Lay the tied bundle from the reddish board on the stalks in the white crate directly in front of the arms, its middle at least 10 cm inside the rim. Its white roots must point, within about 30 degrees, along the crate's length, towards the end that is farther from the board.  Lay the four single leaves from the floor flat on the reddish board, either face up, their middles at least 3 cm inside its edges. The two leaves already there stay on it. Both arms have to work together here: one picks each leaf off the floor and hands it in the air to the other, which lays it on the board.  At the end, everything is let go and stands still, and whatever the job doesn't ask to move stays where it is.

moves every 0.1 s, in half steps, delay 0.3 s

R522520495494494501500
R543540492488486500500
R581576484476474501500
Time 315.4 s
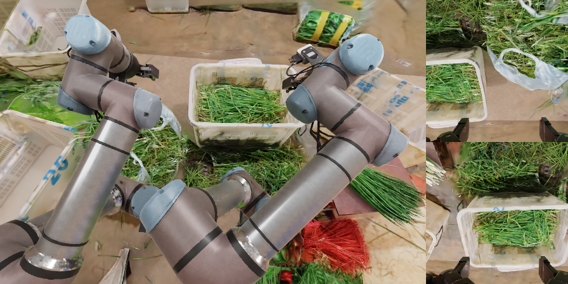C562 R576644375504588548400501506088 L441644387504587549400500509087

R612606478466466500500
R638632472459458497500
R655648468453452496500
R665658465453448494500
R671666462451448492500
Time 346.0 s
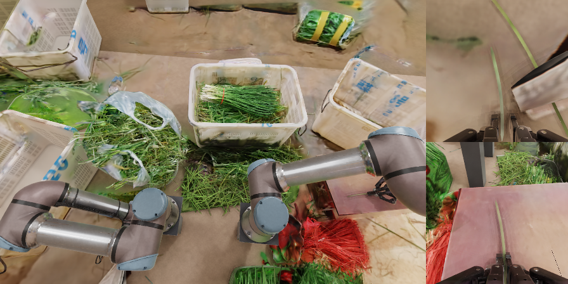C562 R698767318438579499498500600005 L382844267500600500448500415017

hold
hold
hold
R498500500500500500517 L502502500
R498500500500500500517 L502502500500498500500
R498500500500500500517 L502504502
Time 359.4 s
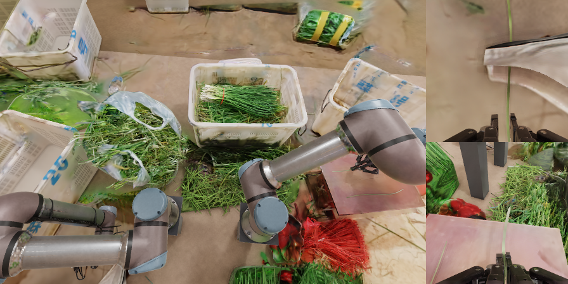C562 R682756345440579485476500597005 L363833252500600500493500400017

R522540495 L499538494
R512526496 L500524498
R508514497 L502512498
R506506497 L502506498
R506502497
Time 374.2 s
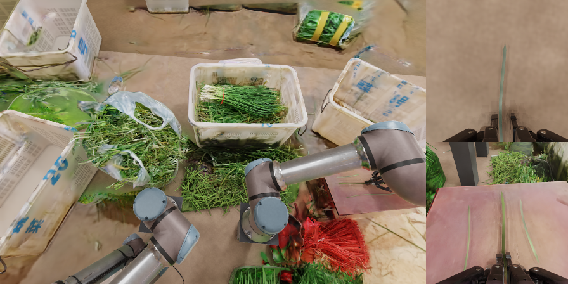C562 R698766332438578498498500600005 L425843218499600500433499426017

hold
hold
hold
hold
hold
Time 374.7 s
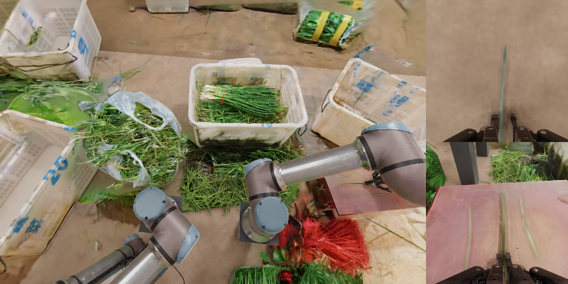C562 R699767332438579498498500600005 L425844218499600500433499426017

R498498500500500500517 L502500500
R498498500500500500517 L502502502500498498500
R498500500500500500517 L502504502
R498500500500500500517 L502504502
R500498500500500500505 L502506502
L500506502
L500506502
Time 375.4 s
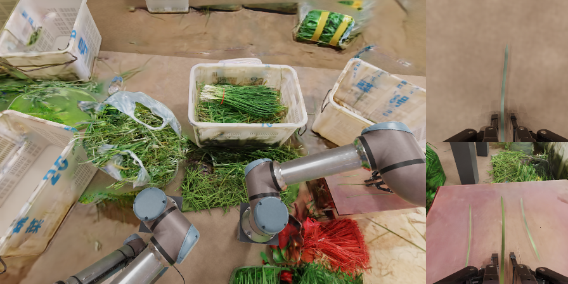C562 R699767332438579498498500600022 L425844218500600500433500426017

L500506500
L500506500
L500504498
L500504498
L500504498
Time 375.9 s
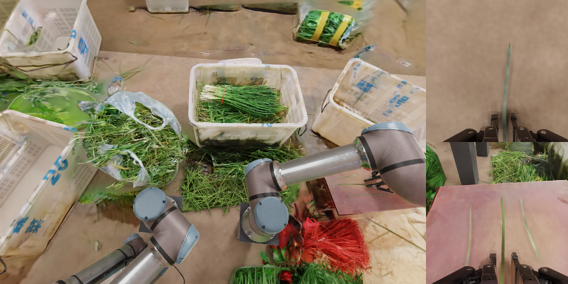C562 R699767331438578498498500600022 L426845219500600500433500425017

hold
hold
hold
hold
hold
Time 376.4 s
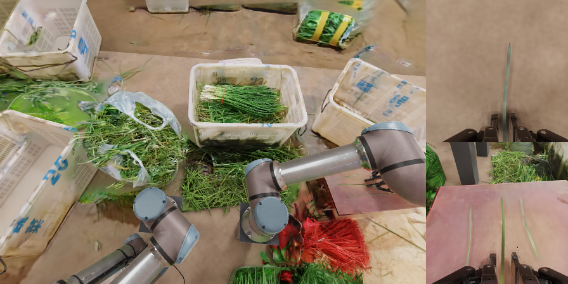C562 R699766332438579498498500600022 L426846219500600500433500425017

hold
L500500500500498502483
L500500500500498502483
L500500500500498500483
hold
L498500502500500500495
L498500502500500500495
L498500502500502500495
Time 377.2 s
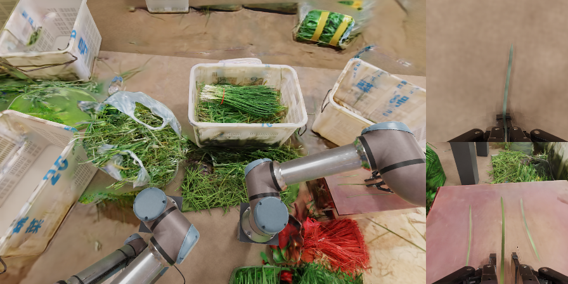C562 R699766332438579498498500600022 L426846219500600500434500425005

hold
hold
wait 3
R498472500500500500510 L502478500
R498440500500500500510 L502456500
R486388504500500500510 L494410499500498500495
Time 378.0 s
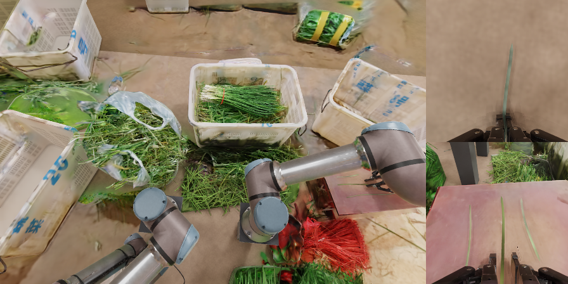C562 R699766332438579498498500600022 L425846219500600500433500425005

R474342505500498500510 L488370498
R431328513 L458338503500490500495
R386328523500496500500 L432318507500486500495
R339356531500494500500 L398316519500480500495
R305384537500492500500 L375320530500474500495
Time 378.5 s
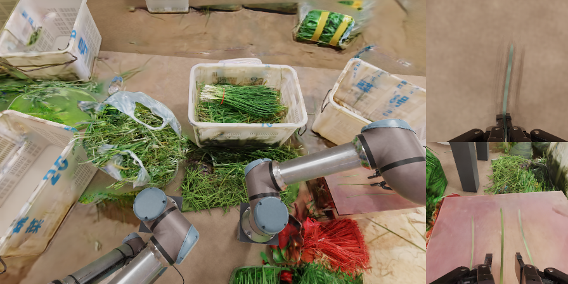C562 R697753332438578498497500600032 L424835219500600500434500425005

R281414540502492500500 L361326552500470500495
R267436542502492498500 L358332571500468500495
R259450541502492498500 L367334596500468500495
R255460541500490498500 L379338614500468500495
R253462542500490500500 L398340636500468500495
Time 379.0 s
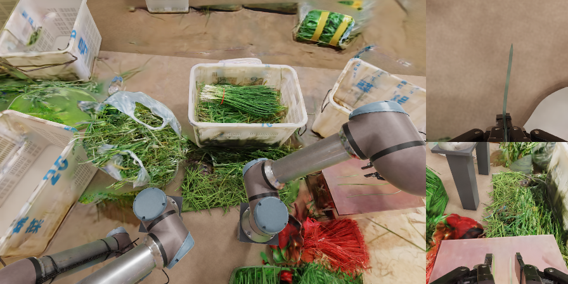C562 R671734337438578496494500600032 L407808223500600500443500418005

R253464542500490500500 L414342650500468500495
R255462541500490500500 L432344662500468500495
R255460541500490500500 L445348670500470500495
R255456541500490500500 L460352678500470500495
R257454541500490500500 L471356683500470500495
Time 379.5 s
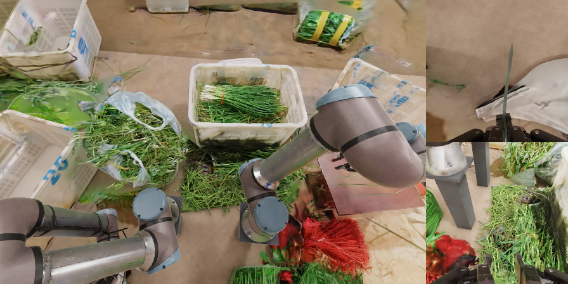C562 R634728343438578493489500599032 L390783242500600500457500410005

R257450541500492500500 L484360688500470502495
R257446539500492500500 L494362690500470502495
R259444539500492500500 L507366695500470500495
R259440539500490500500 L517370695500470500495
R259438541500490500500 L531374698500468500495
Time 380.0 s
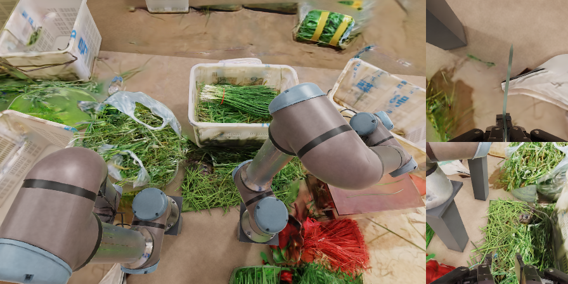C562 R598721350439578490484500599032 L384761269500600500471500404005

R261434541500490500500 L541376698500468500495
R261432543500490500500 L559382696500466500495
R261430543500490500500 L575388694500464500495
R261428543500490500500 L595396690500462500495
R261428543500490500500 L612402683500460500495
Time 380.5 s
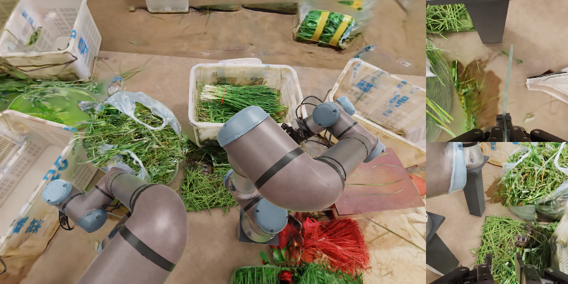C562 R562712357440579487479500598032 L387743299500600499487500401005

R259432541500492500500 L631412675500458502495
R259436541502492500500 L646418667500458502495
R257450537502492500500 L663428657500456502495
R254462533502492500500 L674436649502456500495
R253490525500492500500 L685446638502456500495
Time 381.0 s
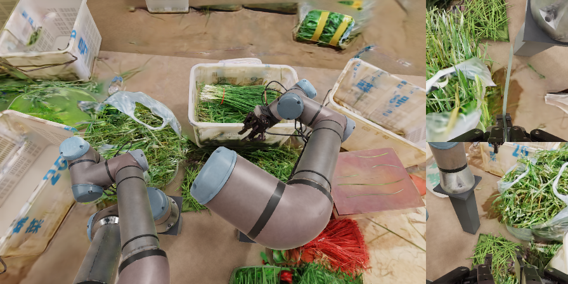C562 R523701364441579483474501597032 L405727329500600499509499400005

R254516517500492500500 L694452628502456500495
R279544504500494502500 L685462609500460500495
R304566495 L673468595500462500495
R349572487 L642476573500470500495
R387572482 L616482558500474500495
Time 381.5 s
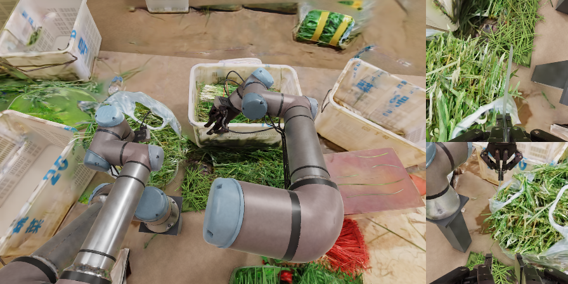C562 R491700368442579482470500596032 L429720348500600500529500404005

R428554485 L577488537500482500495
R456536489 L549492524500490500495
R477520493 L526494513500494500495
R488508498 L513496506
R494504499 L506496503
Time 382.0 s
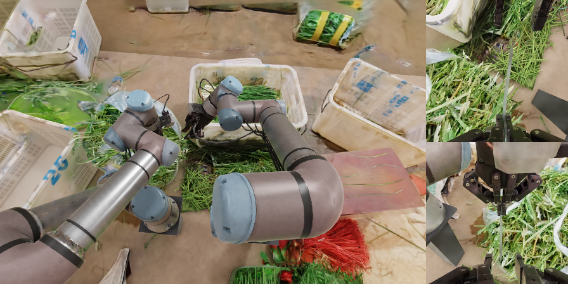C562 R472710366441579481469500595032 L447717358500600499541500409005

L504498503
L502498502
hold
hold
hold
